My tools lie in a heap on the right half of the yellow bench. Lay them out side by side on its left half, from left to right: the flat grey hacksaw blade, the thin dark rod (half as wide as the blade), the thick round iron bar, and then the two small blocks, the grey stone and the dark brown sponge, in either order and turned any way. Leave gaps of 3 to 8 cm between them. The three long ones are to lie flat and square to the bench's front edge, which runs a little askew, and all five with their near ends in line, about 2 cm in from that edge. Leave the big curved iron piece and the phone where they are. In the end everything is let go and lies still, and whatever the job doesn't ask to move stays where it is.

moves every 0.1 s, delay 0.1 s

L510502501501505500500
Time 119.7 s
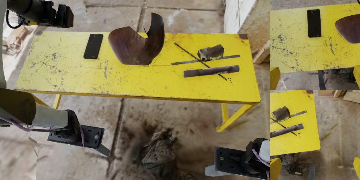C564 R602607328510589545598499480094 L426607361508589545599499484094

L520503501501510500500
L533508502502516500500
L540510502503519499500
L532507501504515499500
L533506502505516498493
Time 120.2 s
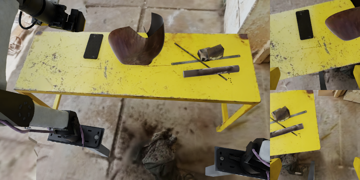C564 R602607328510589545598499480094 L438612361516590542594499466094

L536505502506518497493
L533505502505517497500
L538506502505518497500
L539507502505519497500
L538508502505518497500
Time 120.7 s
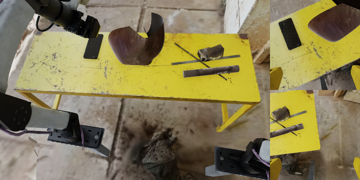C564 R602607328510589545598499480094 L450616362525588541585500448088

L540508501504519497493
L541509501504519496493
L540510501503518497500
L542512499502519497495
L544512499502519497495
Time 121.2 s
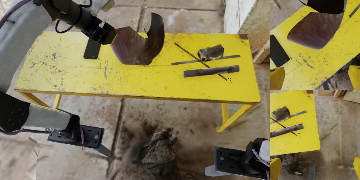C564 R602607328510589545598499480094 L465621361536586536571500429079

L543511498502519496500
L544511496502519496494
L544511495502519497494
L545511494502519497500
L546511493501519497494
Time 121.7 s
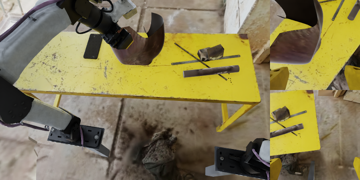C564 R602607328510589545598499479094 L482626358545585528552500414071

L545511492501518497494
L547510491501519497500
L534504494501514496500
L534502495501513496494
L538500495502513496494
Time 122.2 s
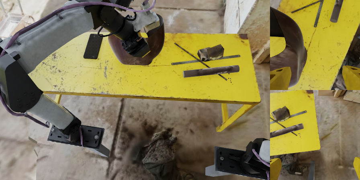C564 R602607328510589545598499479094 L496633354550585517534499406063

L546503494502515496500
L540503494501513496500
L538505495501512496495
L539505497501511496495
L545506497502512496500
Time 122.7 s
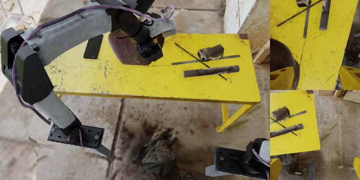C564 R602607328510589545598499479094 L509637352552585510520499402056

L538505496501510496500
L537508496501509496500
L538508498501507496500
L545511500501507496500
L537509499500506497500
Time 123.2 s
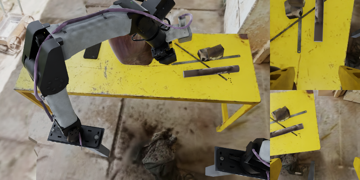C564 R602607328510589545598499479094 L523644350553584505509500400056

L536512500500504498500
L536513502500503498500
L541516503501502498500
L533515502
L532517502
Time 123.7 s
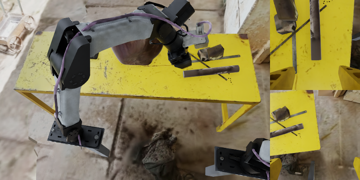C564 R602607328510589545598499479094 L537652349553585501503500400056

L532516505
L534515507
L531516505
L521511503
L518508504500498500500
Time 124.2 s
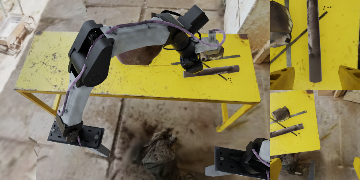C564 R602607328510589545598499479094 L547660350553585501503500400056

L515506505
L515507504
L511511501
L510510501
L511508502
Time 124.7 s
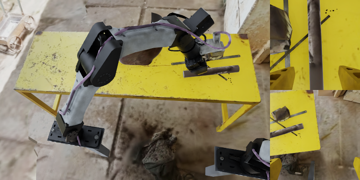C564 R602607328510589545598499479094 L551663350553585502504500400056

L512506503
L512506502
L511505502
L508504501
L506502502
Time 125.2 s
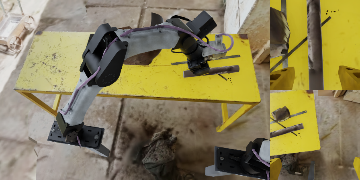C564 R602607328510589545598499479094 L553665350553585502504500400056

L505501502
L505500502
L505501502
L504501501
L502502500
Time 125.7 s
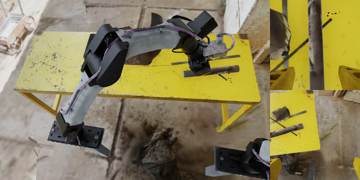C564 R602607328510589545598499479094 L554665351553585503505500400056

hold
hold
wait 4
L504511501
L507522501
L506522501
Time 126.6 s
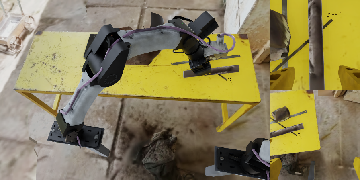C564 R602607328510589545598499479094 L555667351554584503505500400056

L506524500
L506520500
L507518501
L506518500
L504514500
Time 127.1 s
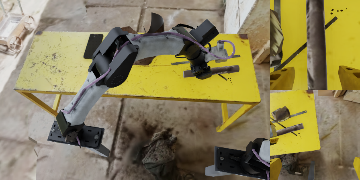C564 R602607328510589545598499479094 L557676351553585502505500400056

L503510500
L504506501
L504507501
L504509500
L503510500
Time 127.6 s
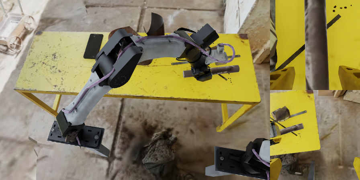C564 R602607328510589545598499479094 L559679351553585503505500400056

L503507500
L502504500
hold
hold
hold
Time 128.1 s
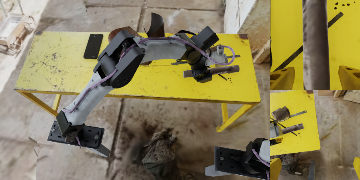C564 R602607328510589545598499479094 L559681351553585503505500400056

hold
hold
L500501500500500500460
L499501500500500500460
L499500500500500500463
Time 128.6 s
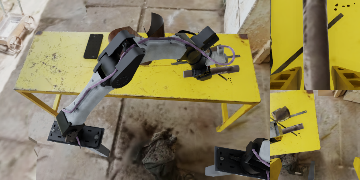C564 R602607328510589545598499479094 L559681351553584503505500400030

L499501500500500501472
L499501500500500501472
L499500500500500500472
R494511505499495500494 L499491500
R488522509498490500494 L498482499
R483533514497486500486 L491477498
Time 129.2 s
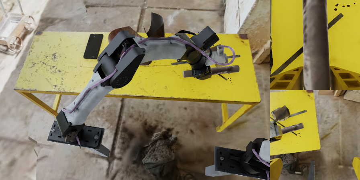C564 R600612329507591541599500483087 L559681351553585503505500400030

R479533518499482500490 L484472496
R480527520501482500495 L478469495
R480527521502481499486 L471466493501499500490
R479529523501481499486 L469463493
R479530522500481500493 L470462496502499497490
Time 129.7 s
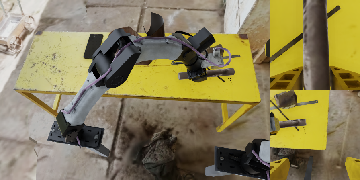C564 R594625333500593537600500502066 L551680347548587501505498400030

R479531523500481500482 L470460500503499495490
R479532523500481500482 L470459503504498493490
R479531521501481500490 L471458504505498492490
R478532521500480499484 L470457503506498491490
R478532521501480499484 L471456503506499490490
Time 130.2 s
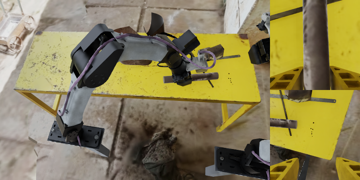C564 R586641339492595530597500526037 L532678343543590500509496401030

R478531521500481499492 L473457503507499489490
R479531520500481500492 L472458505507500489490
R479531519500482500492 L471461505507501489490
R478532518500481500500 L468464504506501489490
R482523514501485500500 L479467505505502490490
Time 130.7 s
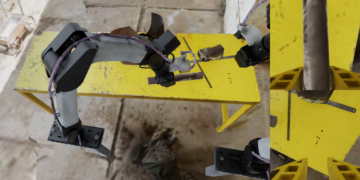C564 R579653345488596524590500544025 L517674342543590503512497401030

R482523514501485500500 L480468503505503490490
R482525514500485500500 L478470502504504489490
R479531515499483500500 L467473498503504490490
R482526511498486500500 L476474500503504491490
R484523510499487500500 L478474500504504491490
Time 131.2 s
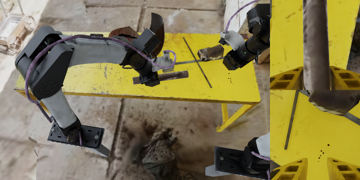C564 R574664350486597519581500558025 L503671342544590505514498401030

R484520511500487500500 L476477498504506491490
R484520511500487500500 L472479496503505492490
R487514508500490500500 L467480498503505492490
R492505507501493501500 L467480499503506492490
R495498506502496501500 L476482497502507492490
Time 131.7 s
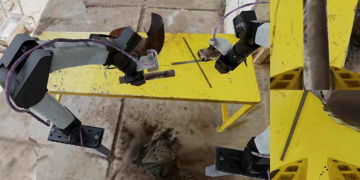C564 R570672351486598515574500567025 L489670343545589506514500401030

R495497505502497501500 L476484495502507493490
R495497504502498501500 L475485494501508492490
R495497504 L469486493501508493490
R496497503 L467486494501507493490
R497498503 L470487493502508493490
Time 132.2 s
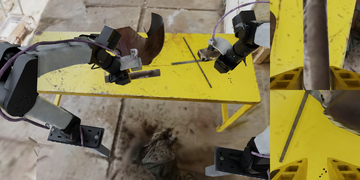C564 R570671352485598517573499568025 L473669344545589505512500401030

R498498502 L472488492501509493490
R498499501 L473489491501509493490
L475489491501508493490
L476490491501508492490
L477489491501507492490
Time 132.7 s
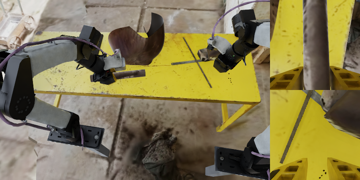C564 R569671353484597517573500569025 L461670345545589504510500401030

L477490491501506492490
L478490491501505492490
L479490492500504492490
L479491492500503492490
L479491493500502492490
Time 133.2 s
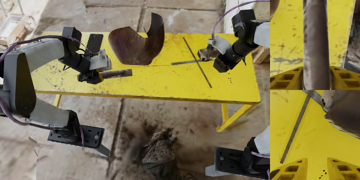C564 R569671353484597517573500569025 L447670346545589506511501401030

L479491496500501492490
L479491498500499492490
L479490502501497492490
L478489505502493492490
L477488508502490492490
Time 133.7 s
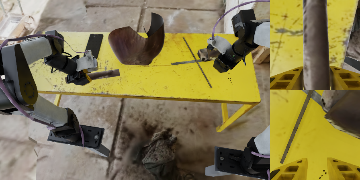C564 R569671353484597517573500569025 L434672348544590509518500402030

L476489511502485492490
L476489514503482492490
L480490516503479492490
L483489520504476493490
L487489522504474493490
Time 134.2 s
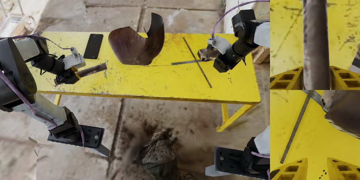C564 R569671353484597517573500569025 L420673352540589520544501410030

L489489524505473493490
L489490522504472493490
L490491520504471494490
L490492517504470494490
L489493516503470495490
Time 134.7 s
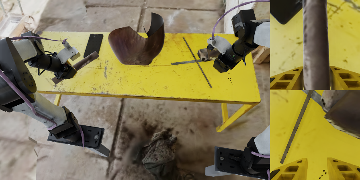C564 R569671353484597517573500569025 L416673359534589532568500427030

L488490517505470497490
L487488518506472498490
L491487515506478499490
L492487514506480499490
L493487514507480499490
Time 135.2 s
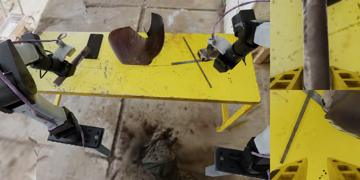C564 R569671353484597517573500569025 L411675362522589539589498455030

L495487513507482499490
L494486513507479500490
L493485514508476501490
L493486513508476501490
L493486513508477501490
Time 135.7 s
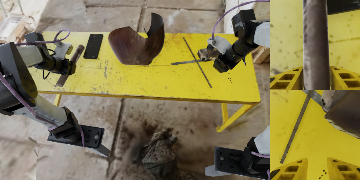C564 R569671353484597517573500569025 L410676363512590542597498476030

L493486512508484501490
L494485511509490501490
L495484511509495501490
L497483510509497501490
L497483511509499502490
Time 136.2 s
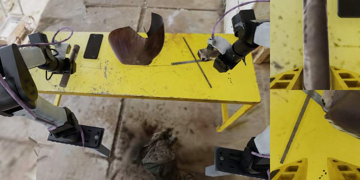C564 R569671353484597517573500569025 L409677364506590543599498489030

L498483511509499502490
L498485510508500502490
L499491507505500501490
L500497503
hold
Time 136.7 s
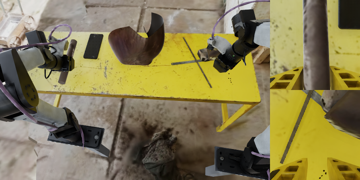C564 R569671353484597517573500569025 L408672367504587550600501491030

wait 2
R496500498499505500500 L501512499
R491500496499510500500 L501522500
R492500496499509500500 L501521500
R489500494499515500500 L501523501
R489500491499520499500 L500519503
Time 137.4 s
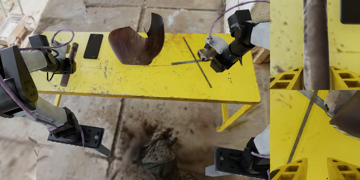C564 R565671352485597517579502562025 L409679365504587549600500491030

R491499491500518499500 L499514505
R491495492501518499500 L500510504
R495493495502518498500 L499504503
R495493496502518498500 L500502503
R495495495502516498500 L500504501
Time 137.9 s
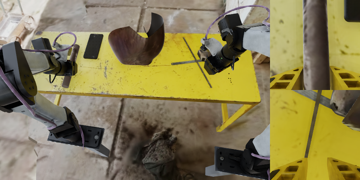C564 R560672350488598517588502548025 L408681366504586550600501490030

R496495495502515499500 L501504500
R497495495502515499500 L501504499
R497494495502514499500 L501503499
R498494496502512498500
R500494497502509498500
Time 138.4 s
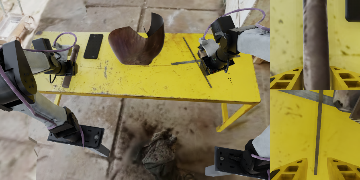C564 R557672349491598518594503534025 L408681367504587550600501490030

R503495498502506498500
R504495498502504498500
R504495498502503498500
R504495498502502498500
R503495499
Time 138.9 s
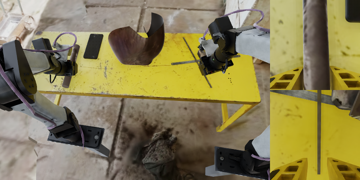C564 R557671348492598519595501530025 L408682367504586550600501490030

R502497499
hold
hold
hold
hold
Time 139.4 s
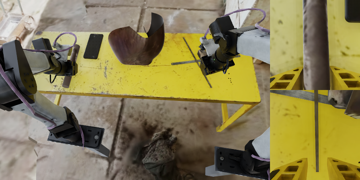C564 R557671348494598520596500529025 L408682367504586550600501490030

hold
R500510501
R499519502
R499519502
R499522504
R499523505
R499525504
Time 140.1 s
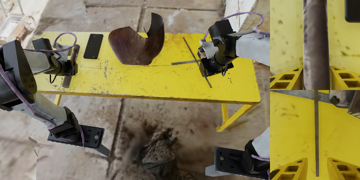C564 R557675348493597522596500529025 L408682367504586550600501490030

R499523503
R499518503
R499516503
R499517503
R499519502
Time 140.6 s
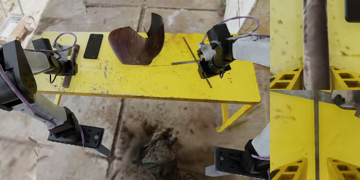C564 R557679349493597522596500529025 L408682367504586550600501490030

R500520501
R500517500
R500514500
R500511500
R500511500
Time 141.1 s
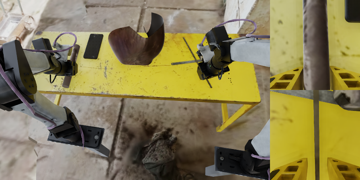C564 R557681350493597522596500529025 L409682367504586550600501490030

R500511499
R500511498
R500509498
R500504499
R500504499
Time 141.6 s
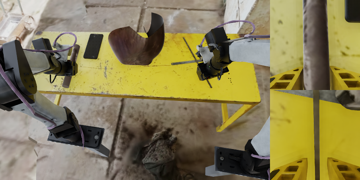C564 R557683350494598521596500529025 L409682367504586550600501490030

R500504500
R500503500
R500503500499500500475
R500503500499500500475
R500504498499500500492
R500503497
R500503497
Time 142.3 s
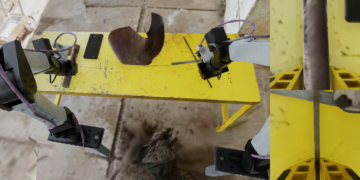C564 R557683350494597522596499529006 L409682367504586550600501490030

R500503497
R500503497
R500503497
R500503497
R500503497
R500503497
R500503497
R500503497
R500503497
R500503497 L500500499500500500524
R500503497 L500500500500500500524
R500503497 L500500500500500500521
R500503497
R500503497
R500503497
R500503497
R500494497 L499490500
R500484497 L499480500
